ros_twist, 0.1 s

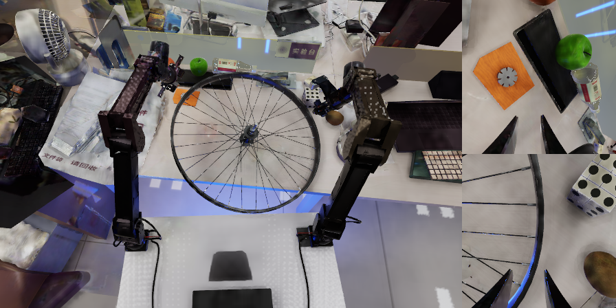R 429 -345 115, 26 30 -92, 53 -84 -13, 32. L 579 186 136, 54 -17 -82, 63 -56 53, 21. Camera -162 -8 896, 47 0 -88, -3 -100 -1

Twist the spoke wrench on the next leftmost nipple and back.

finished: true
